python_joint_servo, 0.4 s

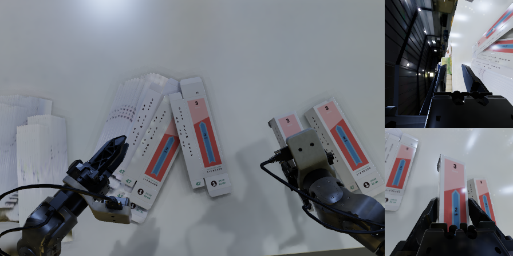R joints -30 -94 35 -41 102 32 -32, 270 -183 70, 64 10 -76, 33 -93 15, 51. L joints 0 40 23 -40 19 -19 -51, 268 123 171, 76 -64 -15, -18 2 -98, 28. Camera 102 13 916, 25 -1 -97, -3 -100 0
right.servo_j([-0.516, -1.646, 0.609, -0.714, 1.787, 0.553, -0.559])
right.gripper.move(0.051)
left.servo_j([0.009, 0.704, 0.402, -0.692, 0.323, -0.326, -0.886])
left.gripper.move(0.028)

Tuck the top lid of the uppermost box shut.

right.servo_j([-0.481, -1.571, 0.565, -0.702, 1.918, 0.582, -0.765])
right.gripper.move(0.039)
left.servo_j([0.056, 0.655, 0.456, -0.655, 0.472, -0.502, -0.764])
left.gripper.move(0.027)
